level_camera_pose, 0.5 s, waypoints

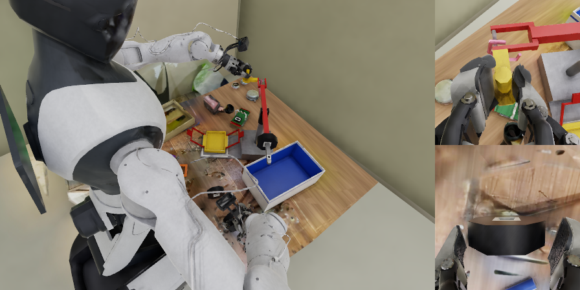R 61 877 278, -38 81 45, 76 -1 65, 92. L 143 635 859, 87 45 -18, -18 -4 -98, 16. Camera 919, 0 81 58, 100 0 0
R515719320462581545576499565092 L536659465587545482482496402016

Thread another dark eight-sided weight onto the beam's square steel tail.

R515719319461581545576500565038 L535660466587547482482495402011
